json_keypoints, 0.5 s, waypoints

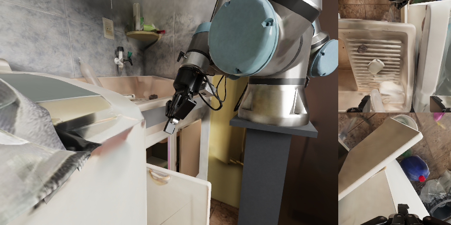R 219 340 531, 11 53 -84, -83 51 21, 0. L 374 270 964, 45 0 -89, -1 100 0, 88. Camera -3 688 660, 53 -82 -20, -84 -54 0
{"right": {"points": [206.3, 276.7, 632.2, 227.4, 334.7, 528.8, 210.7, 344.8, 533.0]}, "left": {"points": [319.8, 269.2, 1070.8, 373.4, 323.6, 963.7, 374.7, 216.0, 963.8]}}

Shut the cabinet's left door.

{"right": {"points": [197.5, 306.6, 529.7, 195.6, 364.7, 424.2, 178.1, 372.6, 430.8]}}
